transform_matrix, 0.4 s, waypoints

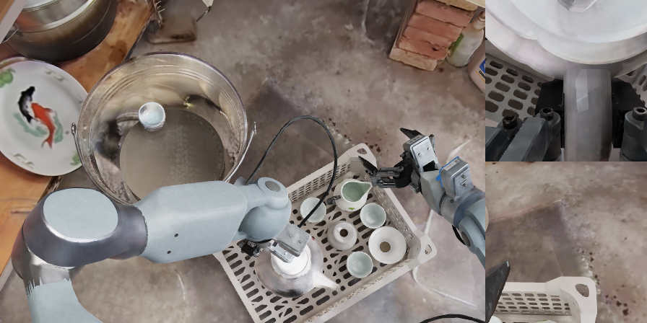R 427 -333 239, 79 22 -57, 26 -97 -1, 101. L 339 -57 110, -1 -1 -100, -63 78 0, 22. Camera 122 52 1444, 28 -10 -95, -32 -95 0
right matrix: 0.552 0.258 0.793 0.427 0.142 -0.966 0.215 -0.333 0.822 -0.006 -0.569 0.239; gripper: 0.101
left matrix: -0.780 -0.625 -0.010 0.339 -0.625 0.780 -0.010 -0.057 0.014 -0.002 -1.000 0.110; gripper: 0.022

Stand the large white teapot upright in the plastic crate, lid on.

right matrix: 0.552 0.258 0.793 0.427 0.142 -0.966 0.215 -0.333 0.822 -0.007 -0.570 0.239
left matrix: -0.782 -0.623 -0.011 0.338 -0.623 0.782 -0.010 -0.059 0.015 0.000 -1.000 0.081; gripper: 0.000
